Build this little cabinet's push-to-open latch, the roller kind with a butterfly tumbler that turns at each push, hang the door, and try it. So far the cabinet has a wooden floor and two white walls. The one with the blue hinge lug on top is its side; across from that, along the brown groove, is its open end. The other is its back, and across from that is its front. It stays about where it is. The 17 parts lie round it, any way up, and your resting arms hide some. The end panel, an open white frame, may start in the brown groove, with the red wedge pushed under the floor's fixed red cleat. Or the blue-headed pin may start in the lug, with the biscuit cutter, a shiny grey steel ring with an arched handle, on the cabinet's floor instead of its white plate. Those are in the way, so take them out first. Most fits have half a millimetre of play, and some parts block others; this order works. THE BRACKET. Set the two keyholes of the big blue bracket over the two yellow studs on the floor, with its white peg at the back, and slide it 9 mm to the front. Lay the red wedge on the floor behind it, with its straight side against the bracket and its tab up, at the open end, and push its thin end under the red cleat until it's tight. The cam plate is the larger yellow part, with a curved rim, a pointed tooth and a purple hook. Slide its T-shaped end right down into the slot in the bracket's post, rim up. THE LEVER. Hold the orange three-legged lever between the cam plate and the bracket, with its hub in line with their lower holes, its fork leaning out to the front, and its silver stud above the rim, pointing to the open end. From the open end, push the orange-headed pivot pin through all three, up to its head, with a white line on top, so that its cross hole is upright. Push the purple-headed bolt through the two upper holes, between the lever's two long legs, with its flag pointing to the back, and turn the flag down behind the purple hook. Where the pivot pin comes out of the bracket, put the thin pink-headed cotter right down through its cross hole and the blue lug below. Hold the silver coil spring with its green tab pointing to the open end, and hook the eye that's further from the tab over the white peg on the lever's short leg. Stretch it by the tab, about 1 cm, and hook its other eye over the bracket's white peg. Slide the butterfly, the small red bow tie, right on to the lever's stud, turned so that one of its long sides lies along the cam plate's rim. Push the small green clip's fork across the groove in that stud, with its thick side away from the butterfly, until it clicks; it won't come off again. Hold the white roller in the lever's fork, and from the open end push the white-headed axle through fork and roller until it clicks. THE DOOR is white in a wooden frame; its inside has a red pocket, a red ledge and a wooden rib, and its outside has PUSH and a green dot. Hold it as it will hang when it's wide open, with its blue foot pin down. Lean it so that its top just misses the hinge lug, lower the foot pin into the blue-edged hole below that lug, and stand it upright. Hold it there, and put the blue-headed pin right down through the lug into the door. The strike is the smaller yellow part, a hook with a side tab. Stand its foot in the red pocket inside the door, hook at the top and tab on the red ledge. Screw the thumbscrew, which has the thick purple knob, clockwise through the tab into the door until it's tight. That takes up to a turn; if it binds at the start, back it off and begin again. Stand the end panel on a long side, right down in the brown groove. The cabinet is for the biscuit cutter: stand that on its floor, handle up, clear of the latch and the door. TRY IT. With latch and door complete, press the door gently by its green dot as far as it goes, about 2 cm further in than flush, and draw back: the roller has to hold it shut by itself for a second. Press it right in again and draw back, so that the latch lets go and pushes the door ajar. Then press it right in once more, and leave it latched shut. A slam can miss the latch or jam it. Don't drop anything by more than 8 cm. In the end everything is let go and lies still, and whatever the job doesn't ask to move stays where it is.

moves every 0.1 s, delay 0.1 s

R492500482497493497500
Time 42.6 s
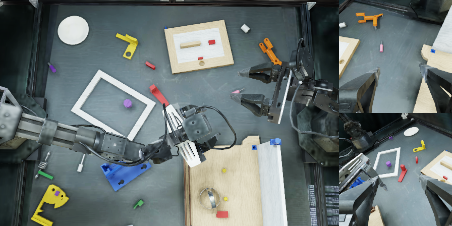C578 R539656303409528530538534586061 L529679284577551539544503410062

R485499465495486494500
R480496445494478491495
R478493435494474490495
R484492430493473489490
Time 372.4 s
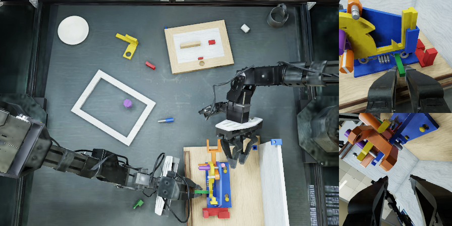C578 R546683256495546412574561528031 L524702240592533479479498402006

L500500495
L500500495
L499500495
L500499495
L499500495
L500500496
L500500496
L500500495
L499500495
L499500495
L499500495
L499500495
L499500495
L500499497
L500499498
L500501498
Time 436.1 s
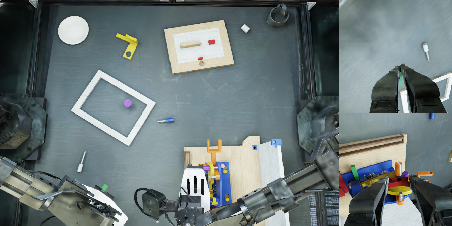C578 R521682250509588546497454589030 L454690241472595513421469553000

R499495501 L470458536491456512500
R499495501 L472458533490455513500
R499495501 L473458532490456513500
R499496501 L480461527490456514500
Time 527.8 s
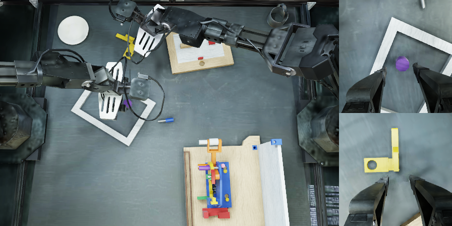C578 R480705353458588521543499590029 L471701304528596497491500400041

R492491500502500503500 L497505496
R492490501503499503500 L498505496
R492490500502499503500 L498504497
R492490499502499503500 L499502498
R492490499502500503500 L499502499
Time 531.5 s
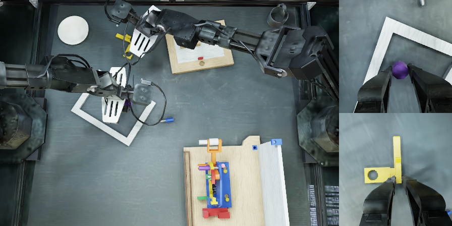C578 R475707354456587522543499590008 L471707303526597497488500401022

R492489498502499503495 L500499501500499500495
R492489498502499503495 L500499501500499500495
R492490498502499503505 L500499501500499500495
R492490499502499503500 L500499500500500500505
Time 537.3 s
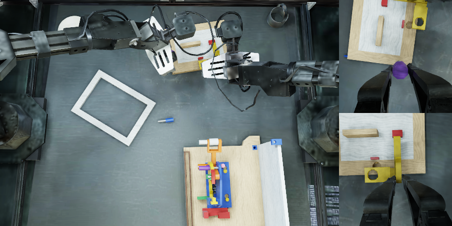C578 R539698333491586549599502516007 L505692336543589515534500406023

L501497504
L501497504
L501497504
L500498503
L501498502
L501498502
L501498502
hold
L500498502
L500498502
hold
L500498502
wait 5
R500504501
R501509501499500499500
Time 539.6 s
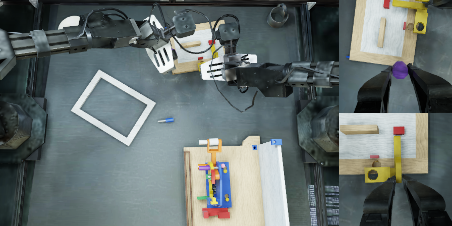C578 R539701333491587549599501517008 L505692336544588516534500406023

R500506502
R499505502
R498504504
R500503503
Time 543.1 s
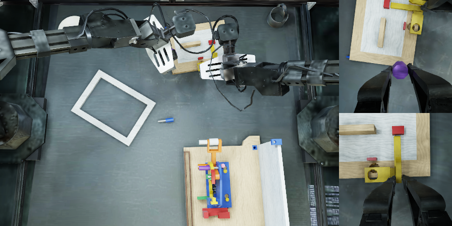C578 R539704334491587548599501516008 L505692336544588516534500406023

R502502500
R502502500
R502501501
R502501501
R502501501
R502502500
R502501501
R502500501
R503500501
R504500501
R503500501
R503500500
R503500501
R503500500
R503500500
R503500500
R503500501
R503500501
R503500500
R503500500
R503500500
R503500500
R503500500
R502499499
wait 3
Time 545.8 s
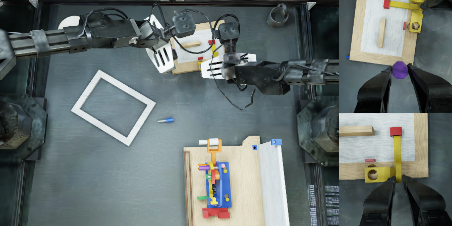C578 R540704335492587548599501516008 L505692336544588516534500406023

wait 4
R498499499
R497499499
R497499499
R497499499
R497499499
R496499499
R497499499
R496499499
R496499499
R497499500
R497499500
R496499499
R497500499
R496499499
R496499500
R496499499
R496499499
R496499499
R496499500
R496499499
R496499500
R496499500
R496499499
R497499500
R496499499
R496499500
R496499499
R496497500
R496496499
R496497499
R496498499
R495497500
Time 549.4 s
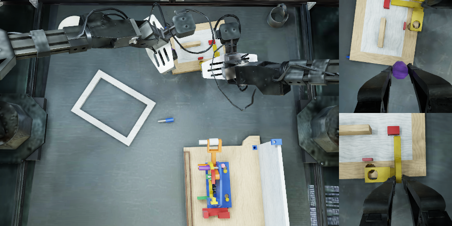C578 R541704334493587548599500515008 L505692337544588516534500406023

R495497500
R495497500
R496497499
R494496500
R495497500
R494497500
R495497500
R495497500
R495498500
R495497500
R495497500
R495497500
R496498501
R495498500
R496498500
R496497501
R496498501
R497498501
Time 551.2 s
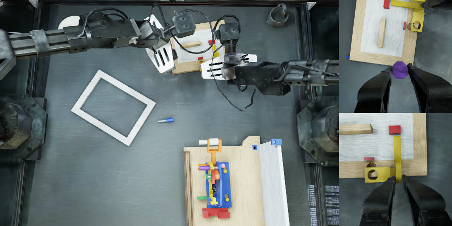C578 R540704334493588548599500515008 L505691337544588516534500406023

R498498500
R497498501
R497498501
R497498501
R496498501
R494498501
R494498501
R496500500
R497500500
R498501500
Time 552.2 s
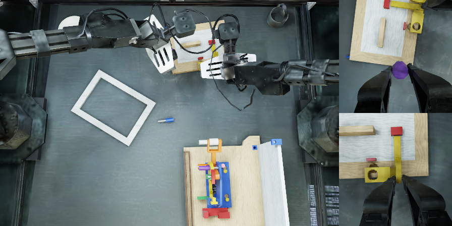C578 R539703334492587548599501515008 L505691337544588516534500406023

R498501500
R498501500
R497500501
R497501500
hold
R498501500
hold
R499502500
R499502500
R499502500
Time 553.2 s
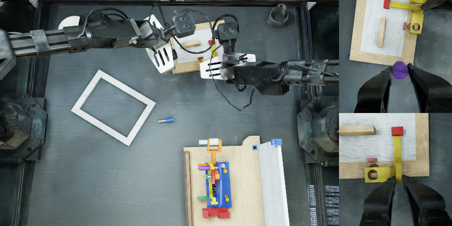C578 R539704334492587548599500516008 L505691337544588516534500406023

R499503500
R499502501
R499501503
R500501504
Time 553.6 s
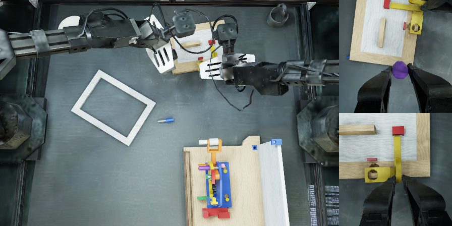C578 R539704334492587548599500516008 L505691337544588516534500406023

R500501506
R500501505
R500501503
R501501503
R502502503
R501501503
R502502503
R501501503
R501501503
R501501503
R502501503
R501501503
R501501503
R501501503
R502501503
R502501503
R501501503
R502501502
R502501503
R502501502
R502501502
R501501503
R502501502
R502501503
R502501502
R503500503
R503499503
R503500503
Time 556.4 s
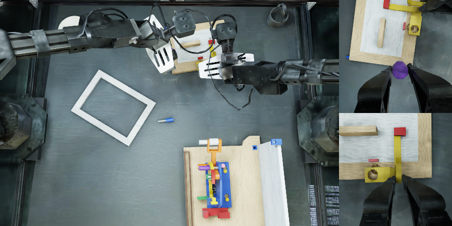C578 R538704335491587548599501517008 L505691336544588516534500406023

R503500504
R504500504
R504499505
R503500504
R503500504
R504500504
R504500504
R504500504
R503500503
R503500504
R503500503
R503500503
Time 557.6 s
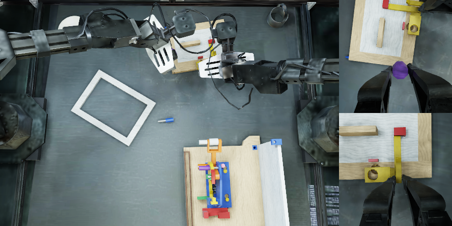C578 R538704335491587548599501517008 L505691336544588516534500406023

R503500502
R502500502
R502500501
hold
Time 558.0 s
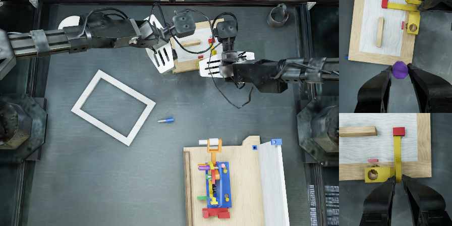C578 R538704336492587548599501516008 L505691336544588516534500406023

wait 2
R502500499
R502500498
R502500499
R503500499
R503500499
R503500499
R504500499
R503500499
R503500499
R503500499
R503500499
R503500499
R503500498
R501500498
hold
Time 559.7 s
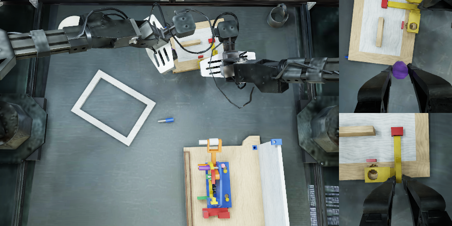C578 R539704336492587548599500516008 L505691337544588516534500406023

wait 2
R500500500
R500500501
R499500501
R500500502
R499500504
R499500505
R499500506
R499500507
R499500507
R497500507
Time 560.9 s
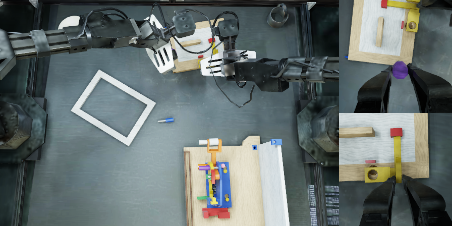C578 R540704337492587548599500516008 L505691337544588516534500406023

R497500506
R497500505
R497500504
R497500504
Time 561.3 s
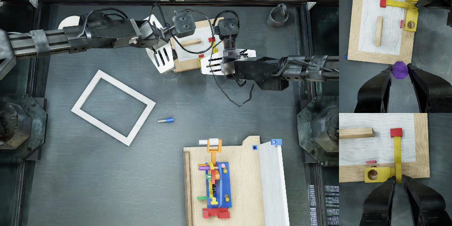C578 R539704338492587548599500516008 L505691337544588516534500406023

R497500503
R497500504
R497500503
R497500503
R498500504
R497500503
R496499503
R497500503
R497500503
R497500503
R498500503
R498500501
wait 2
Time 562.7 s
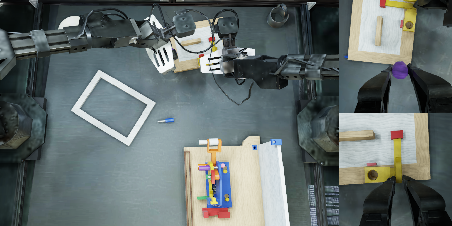C578 R539704338492587548599500515008 L505691337544588516534500406022

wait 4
R500500500500498500500
R500500500500497500500
R501500500500496500500
R502500500500496500500
R502500500
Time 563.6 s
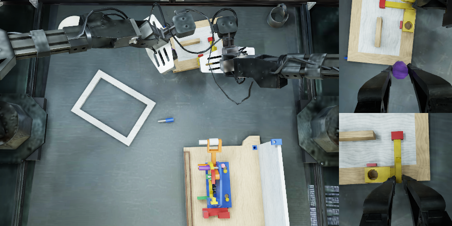C578 R539704339491587548598501518008 L505691337544588516534500406022

R503500501
R503500501
R503500501
R503500501
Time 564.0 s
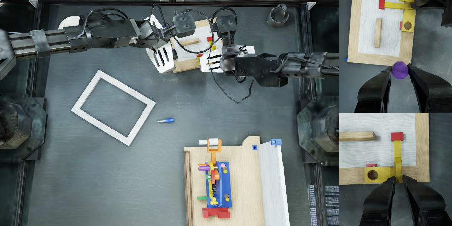C578 R539704340490587548598500520008 L505691337544588516534500406022

R503500500
R503500500
R503500500
R503500500
R503500499
R503500500
R503500500
R503500499
R503500500
R503500500
R503500499
R503500500
R503500499
R503500500
R503500499
R503500500
R502500500
R503500500
R502500500
R503500500
R503500500
R503500499
R503500499
R503500500
R502500500500500500514
R502501499
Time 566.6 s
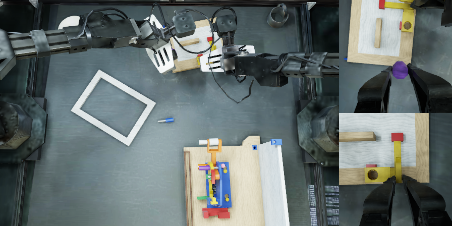C578 R539704340490587548598501520009 L505691337544588516534500406022

R502500499500500500510
R502501499
hold
R502501499
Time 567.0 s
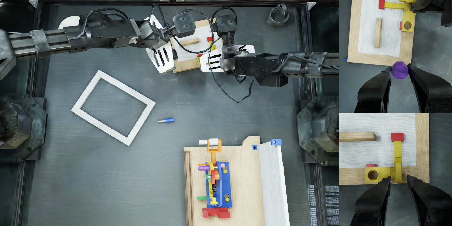C578 R538704340490587548598501520021 L505691337544588516534500406022

hold
R502493498499500500505
R503485497500500500505
R503472496500500500507
R501463494500500501505
R499471496
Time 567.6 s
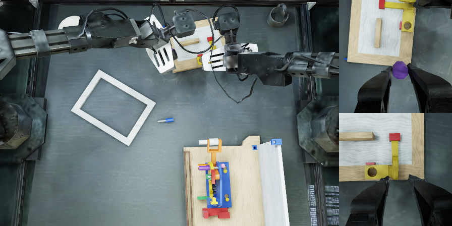C578 R540698339491588547598499520029 L505691337544588516534500406022

R497484497
R496493498
R495495498
R496495498
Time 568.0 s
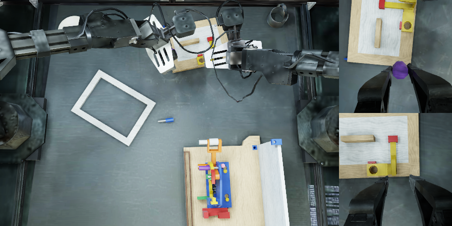C578 R541695338491588547598500520030 L505691337544588516534500406022

R497496499
R497497499
R497497499
R497497499
R498497499
R497497499
R498497500
R498498499
R498498499
R498498499
R498498499
R497497499
R498498499
R498497500
R498497500
R498497500
R497497499
R498498499
R498498499
R498498499
R499481491
R500464483501500500500
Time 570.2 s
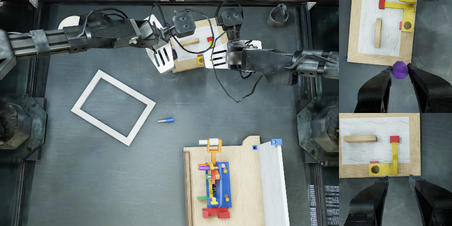C578 R540693338490588547598500520030 L505691337544588516534500406022

R506454475501490495500
R512455470500479489500
R515471478500469485500
R515488487499464482500
